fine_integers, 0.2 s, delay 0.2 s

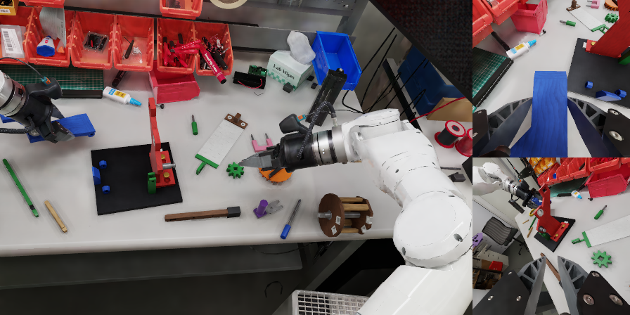R 502 -165 149, 6 84 -54, 73 -40 -55, 18. L 601 255 80, 32 -44 -84, -83 -56 -2, 52. Camera -15 -8 858, 60 -15 -79, 0 -98 18
50207,-16548,14913,-20201,-8397,-5407,1819,60135,25484,7972,24601,-13263,7445,5219

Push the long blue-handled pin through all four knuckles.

49107,-18070,14402,-20255,-12037,-5008,2498,57366,22844,10524,25666,-15589,4120,1100
